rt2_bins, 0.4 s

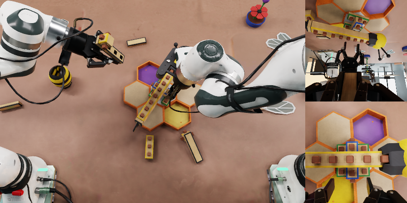R 312 -53 134, 13 22 -97, 85 -53 -1, 63. L 358 152 300, -13 -86 -50, 99 -15 1, 31. Camera -89 19 1042, 36 1 -93, 0 -100 -2

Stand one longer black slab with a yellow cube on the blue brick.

0 131 132 109 128 128 128 70 128 128 128 128 128 128 254
